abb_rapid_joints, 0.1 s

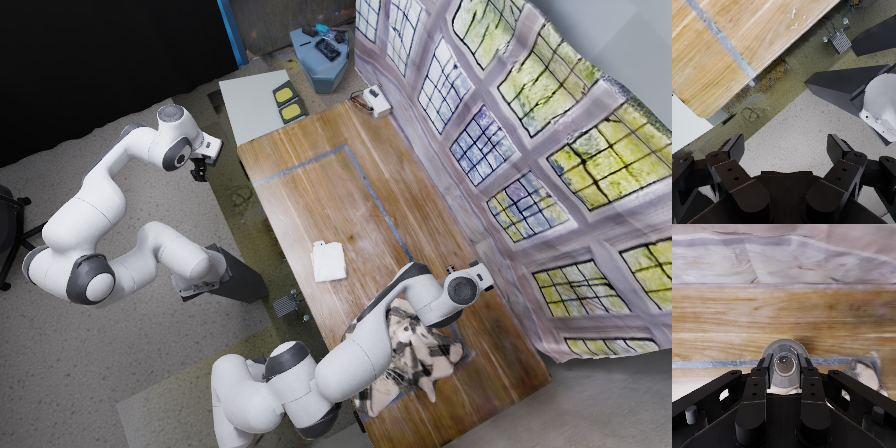R joints -17 31 20 -83 -13 132 -39, 785 -266 303, 35 0 -94, -1 -100 -1, 24. L joints 30 -43 18 -154 13 110 34, 206 494 305, -3 -3 -100, -66 -75 4, 85. Camera 362 -204 1478, 13 25 -96, 89 -46 0
T_ROB_R: MoveAbsJ [-16.7,31.3,19.9,-82.5,-12.8,132.0,-39.0], vmax, fine, tool0;
T_ROB_R: g_MoveTo 24.5;
T_ROB_L: MoveAbsJ [29.7,-43.0,17.7,-154.0,12.6,109.9,34.1], vmax, fine, tool0;
T_ROB_L: g_MoveTo 84.9;

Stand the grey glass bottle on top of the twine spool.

T_ROB_R: MoveAbsJ [-16.5,31.9,19.7,-83.5,-13.4,133.6,-38.9], vmax, fine, tool0;
T_ROB_R: g_MoveTo 24.6;
